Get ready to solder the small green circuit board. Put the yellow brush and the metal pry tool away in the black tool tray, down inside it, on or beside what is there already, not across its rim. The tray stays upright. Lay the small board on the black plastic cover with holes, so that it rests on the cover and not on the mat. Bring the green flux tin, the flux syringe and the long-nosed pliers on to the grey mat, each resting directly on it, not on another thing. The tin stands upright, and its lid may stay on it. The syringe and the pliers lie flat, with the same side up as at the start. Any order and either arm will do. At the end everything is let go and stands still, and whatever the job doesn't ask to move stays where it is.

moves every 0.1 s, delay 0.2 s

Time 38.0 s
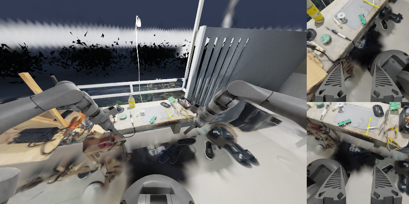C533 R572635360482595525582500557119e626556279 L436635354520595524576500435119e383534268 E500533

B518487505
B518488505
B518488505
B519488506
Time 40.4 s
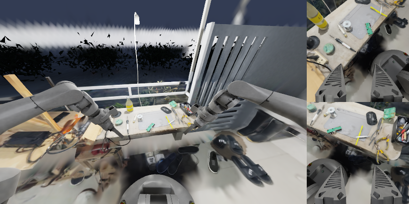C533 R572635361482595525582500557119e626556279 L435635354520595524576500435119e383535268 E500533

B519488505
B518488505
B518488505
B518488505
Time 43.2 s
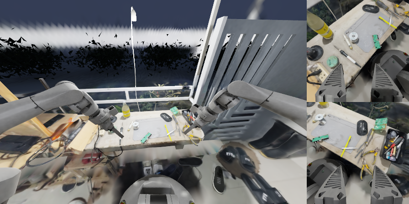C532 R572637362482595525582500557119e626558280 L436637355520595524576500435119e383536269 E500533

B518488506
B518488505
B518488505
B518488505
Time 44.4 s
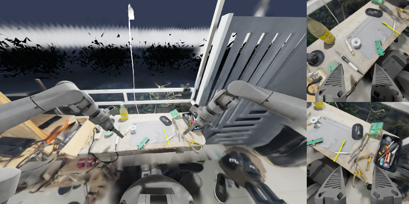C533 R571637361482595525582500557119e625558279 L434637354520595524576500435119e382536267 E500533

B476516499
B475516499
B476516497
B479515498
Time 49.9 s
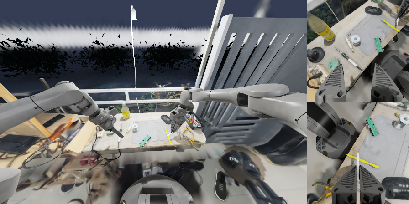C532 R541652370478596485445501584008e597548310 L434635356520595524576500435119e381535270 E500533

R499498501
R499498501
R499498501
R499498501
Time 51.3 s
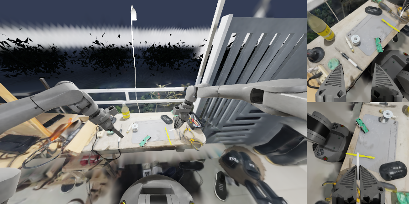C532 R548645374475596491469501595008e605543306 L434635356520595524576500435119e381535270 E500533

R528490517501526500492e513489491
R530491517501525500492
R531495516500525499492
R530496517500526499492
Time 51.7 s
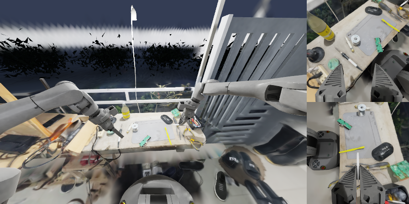C532 R558640380474596501506500600008e610539303 L434635356520595524576500435119e381535270 E500533

R531498517500526499492
R533501516500526499492
R533504514500526500492
R533505513500526500492
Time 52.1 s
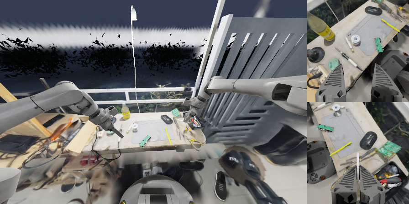C532 R571638388477596512546500589008e612539301 L434635356520595524576500435119e381535270 E500533

R534506513499526499492
R534506512499526499492
R532507512499525499492
R532508511498525499492e488514508
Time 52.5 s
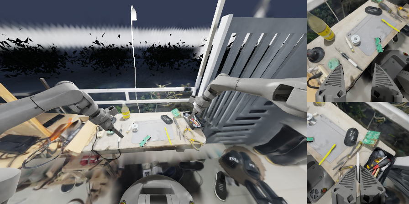C532 R582637395481596520573500568008e612541301 L434635356520595524576500435119e381535270 E500533

R529509511499525499492
R528514507498525499492
R525523505498521499492
R521530505498516499492
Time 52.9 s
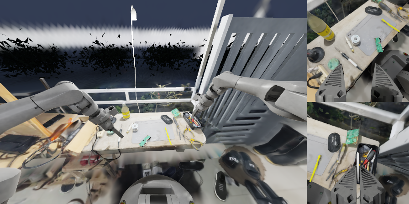C532 R594637402490596526593500537008e607545304 L434635356520595524576500435119e381535270 E500533

R512535501498508499492
R504535501
R501529499
R501523497
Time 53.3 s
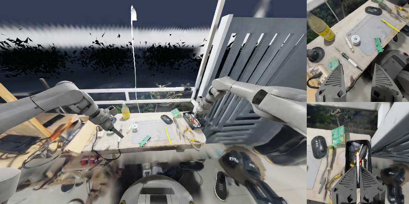C532 R601647404495596526598500519008e601550307 L434635356520595524576500435119e381535270 E500533

R501516497
R502512497
R502508498500500499516
R502506498500500499516e502498499
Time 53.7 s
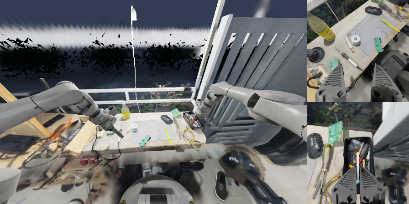C532 R601653404495596526598500519008e599553307 L434635356520595524576500435119e381535270 E500533

R501504498500500500514e502497500
R504499503
R502500502
R502501500
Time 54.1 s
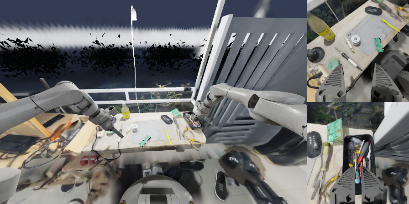C532 R601655403494596526598501519022e600554307 L434635356520595524576500435119e381535270 E500533

hold
hold
hold
hold
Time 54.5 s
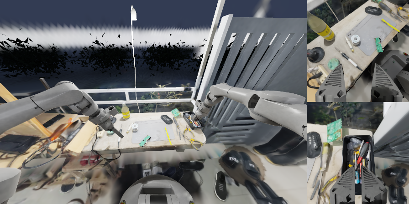C532 R601655404495596526598500519022e600553307 L434635356520595524576500435119e381535270 E500533

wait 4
R500488500
R500476500
R495463500
R489456499
R472469493502500500500
R457483487504500501500
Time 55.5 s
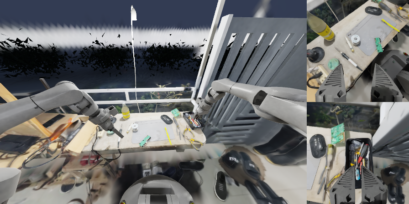C532 R600646403495597526598500519022e603550306 L434635356520595524576500435119e381535270 E500533

R450503478503499501505
R451512476503500500505e515514482
R447513479503500500505e511512486
R447509482504500500500
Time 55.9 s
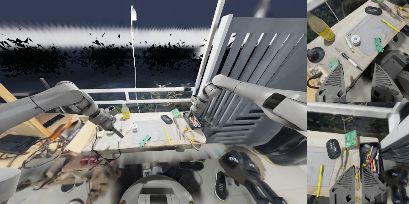C532 R578640397494595532598500519025e609553301 L434635356520595524576500435119e381535270 E500533

R444509482504500501500
R443511480504500501500
R442511480504500501505
R439511479504499502505
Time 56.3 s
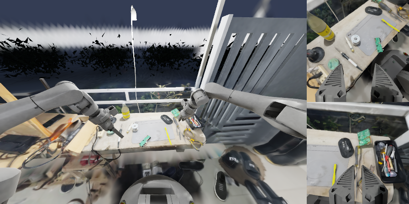C532 R559642392494593537598499518027e610557297 L434635356520595524576500435119e381535270 E500533

R439510479503499502505
R439510479503500501500e486495514
R461507487e493488512
R485485509504500502500
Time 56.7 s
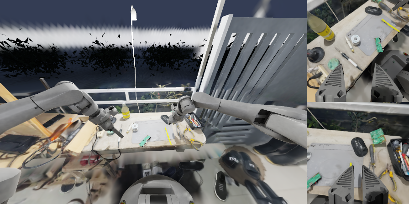C532 R536648383493591541598499517032e607563298 L434635356520595524576500435119e381535270 E500533

R497491507
R498496504
R498497504
R498497504
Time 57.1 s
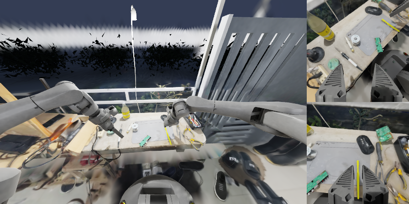C532 R530648381493590542598500517032e605560300 L434635356520595523576500435119e381535270 E500533

R499497503
R499498502
R499498502
R500499501
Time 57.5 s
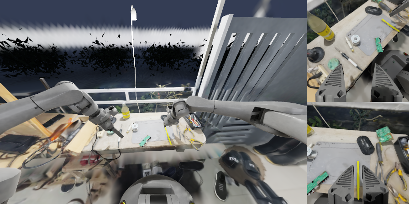C532 R530647382492590543598500517032e605560300 L434635356520595523576500435119e381535270 E500533

hold
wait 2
R500512504
R499524507
R499535503
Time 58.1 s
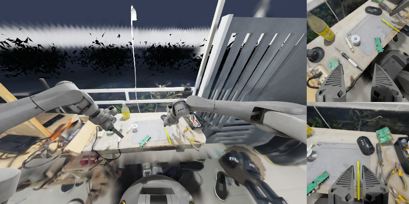C532 R529647383492590544598500517032e605561300 L434635356520595523576500435119e381535270 E500533

R499538500e492506502
R499530497e494502503
R499515502
R500510501
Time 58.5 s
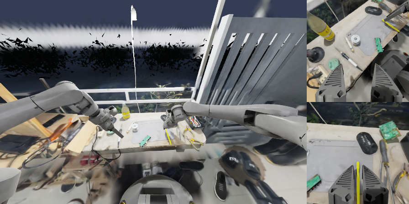C532 R529659385492590543598500518032e602563301 L434635356520595523576500435119e381535270 E500533

R501511497
R501509495499500499467
R500506495499500499467e499497502
R501505496499500499486e500496502
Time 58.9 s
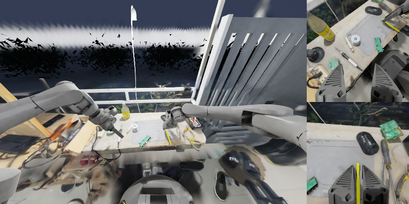C532 R529662386492589544598500517023e601564301 L434635356520595523576500435119e381535270 E500533

R502504496499500499491
R502504496499500500491
R502504496499500500491
R501498496
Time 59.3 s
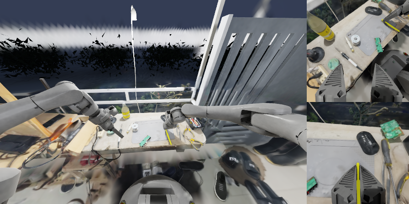C532 R529662386492589544598500518009e601563302 L434635356520595524576500435119e381535270 E500533

R501492496
R501481497
R501472501
R500467503e506477506
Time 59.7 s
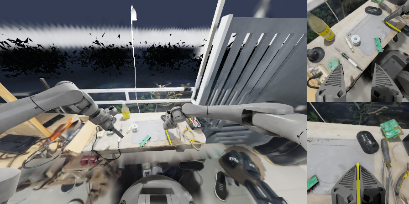C532 R529660385492590543598500517009e602562302 L434635356520595524576500435119e381535270 E500533

R500467502e506475507
R500477506
R501491504
hold
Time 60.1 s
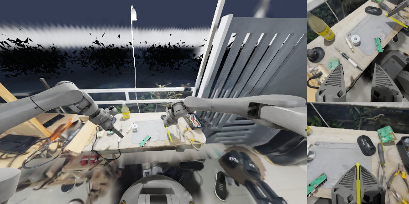C532 R529649385492590543598500518009e604555304 L434635356520595524576500435119e381535270 E500533

hold
R511495506
R520491512
R534485521
R543481527
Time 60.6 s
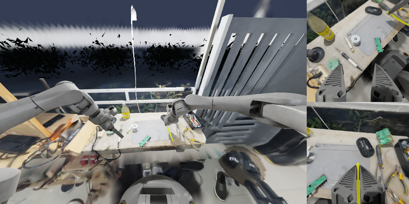C532 R531647386492590543598500518009e605553303 L434635356520595524576500435119e381535270 E500533

R550481532e513481496
R552483534501500500491e509484497
R555489534
R555495533
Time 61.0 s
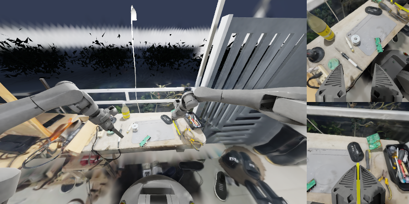C532 R548642396492590543598501518004e609547302 L434635356520595524576500435119e381535270 E500533

R553496533500500499500
R553498532
R500500500
R500500500
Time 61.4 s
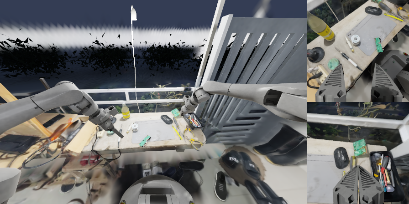C532 R570640410492590543598500519000e610545302 L434635356520595524576500435119e381535270 E500533

R504501505
R511501505
hold
hold
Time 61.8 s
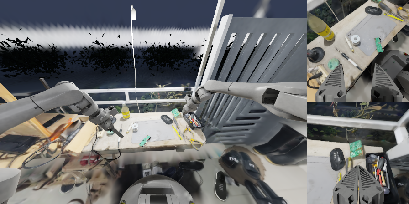C532 R573640411492590543598500518000e609544303 L434635356520595524576500435119e381535270 E500533

hold
R490503491500498500525
R481506483500496500525
R469511472500495501517
R461516463499494501500
R456518458499493501500
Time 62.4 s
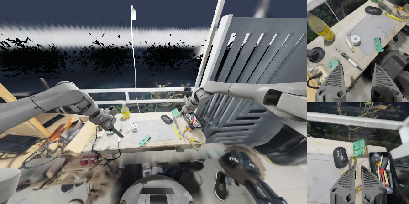C532 R567640407491590543597499522021e610545302 L434635356520595524576500435119e381535270 E500533

R455518458499493501500
R473512473499496501500
R492506489e501509496
R501502498e500507498
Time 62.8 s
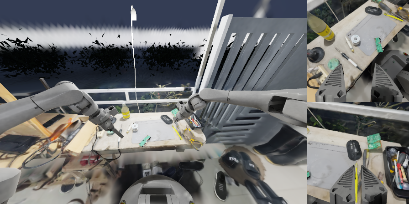C532 R550646393486590542595500531022e613548298 L434635356520595524576500435119e381535270 E500533

R501504497
R501502499
hold
hold
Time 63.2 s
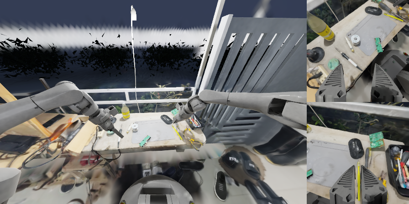C532 R549647392485590541595501532022e613550298 L434635356520595524576500435119e381535270 E500533

R500513505
R499524510
R496531510
R496535507
R496528503
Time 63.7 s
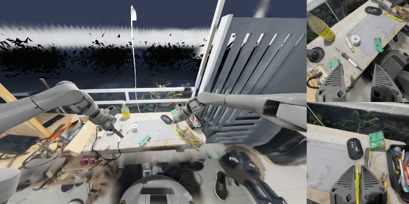C532 R550652395486590542595500531022e611552299 L434635356520595524576500435119e381535270 E500533

R497521499
R498513499
R498510498
R498506499500500500477
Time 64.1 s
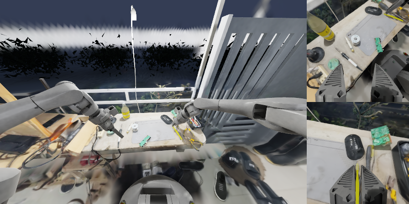C532 R549662396486590542595500531022e608556300 L434635356520595524576500435119e381535270 E500533

R499503499500500500477
R500502499500500500492
R500502499500500499493
R500502499500500499493
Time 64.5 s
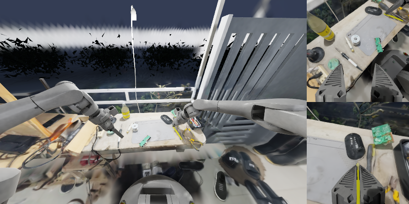C532 R549663396486590542595501531007e607557300 L434635356520595524576500435119e381535270 E500533

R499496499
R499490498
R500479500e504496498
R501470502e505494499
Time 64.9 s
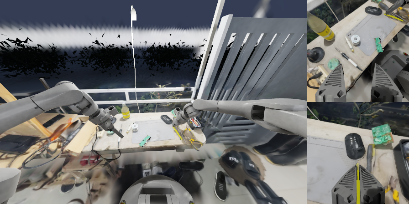C532 R549663396486590541595500531007e607557300 L434635356520595524576500435119e381535270 E500533

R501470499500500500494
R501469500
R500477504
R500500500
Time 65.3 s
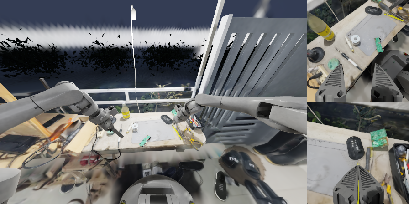C532 R549653395486590541595500532000e609555299 L434635356520595524576500435119e381535270 E500533

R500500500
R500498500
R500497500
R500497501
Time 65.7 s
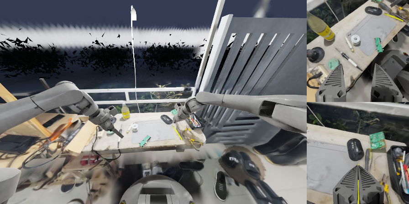C532 R549651395486590542595500532000e610553299 L434635356520595524576500435119e381535270 E500533

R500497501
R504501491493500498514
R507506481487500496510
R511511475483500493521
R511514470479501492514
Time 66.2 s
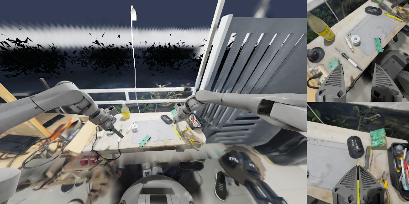C532 R550652392488593535595501531005e607553301 L434635356520595524576500435119e381535270 E500533

R506522481486500495510
R502530493495499498500
R501523494
R499510496
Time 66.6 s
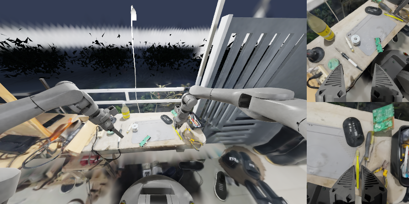C532 R553659383495599514595500531022e597552309 L434635356520595524576500435119e381535270 E500533

R499502500
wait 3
R500502500
R500503500
R500504499
R500504499
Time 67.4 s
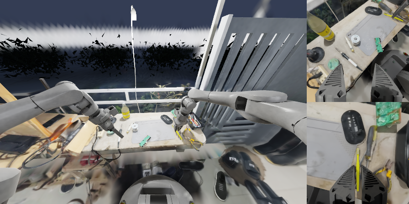C532 R553664382495599513595500531023e596554309 L434635356520595524576500435119e381535270 E500533

R500502499
hold
hold
hold
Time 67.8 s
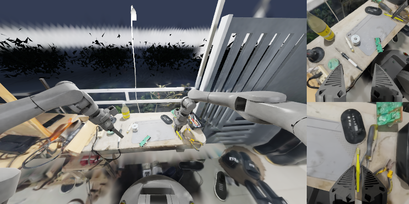C532 R553665381495599513595500531023e596555309 L434635356520595524576500435119e381535270 E500533

R500500500500501500485
R500500500500501499485
R500500499500500500493
hold
hold
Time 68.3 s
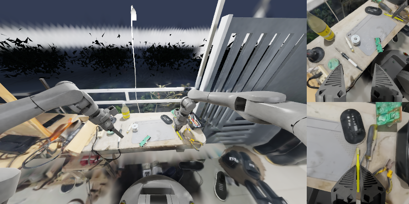C532 R553665381496599513595500530011e596555309 L434635356520595524576500435119e381535270 E500533

hold
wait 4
R500491501
R500482501
R500472502
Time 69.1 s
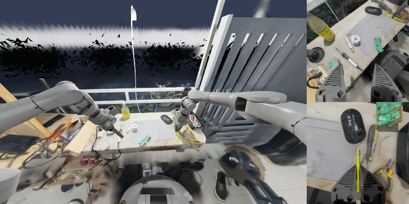C532 R553665381496599513595500530011e596554309 L434635356520595524576500435119e381535270 E500533

R499468503
R499467504
R500466504
R500477504
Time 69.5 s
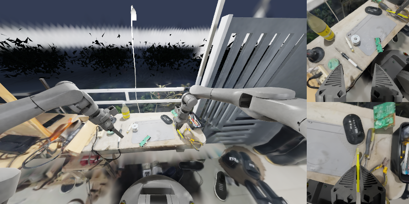C532 R554656380496599512595500530011e598551309 L434635356520595524576500435119e381535270 E500533

R499489504
R499496502
R499496502
R498496502
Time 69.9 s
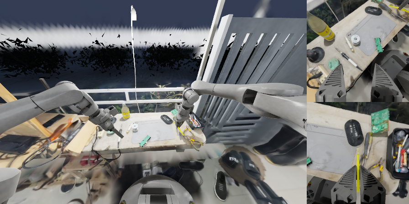C532 R554650381496599513595500530011e599547309 L434635356520595524576500435119e381535270 E500533

R498496502
R499497502
R499498501
hold
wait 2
